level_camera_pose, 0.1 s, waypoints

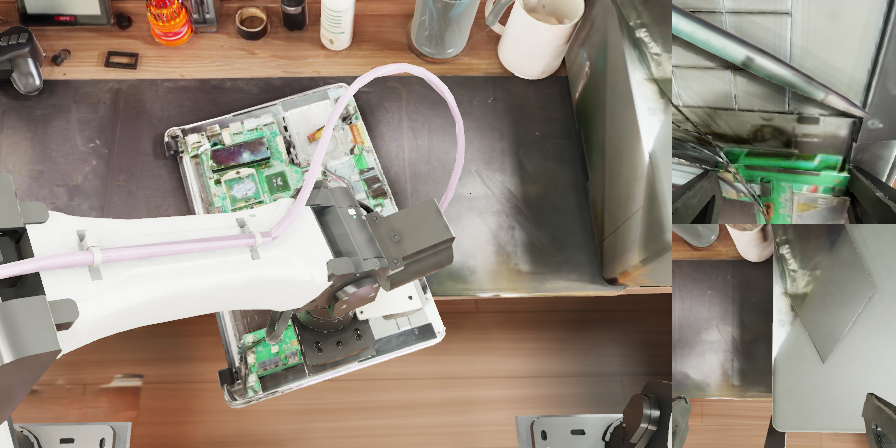R 344 423 301, -4 90 44, 100 3 3, 90. L -2 680 157, -5 100 1, 33 2 -94, 61. Camera 731, 2 93 37, 100 -2 0
R586606325496590544600503503090 L499670289495600501533502406061

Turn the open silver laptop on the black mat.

L504665299497599512555512417021
